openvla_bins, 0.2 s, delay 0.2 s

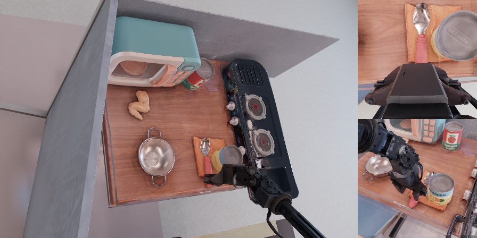R 92 152 849, -50 9 86, 86 7 50, 39. Camera 742, 49 -32 -81

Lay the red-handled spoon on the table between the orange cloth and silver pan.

128 128 128 128 128 128 181
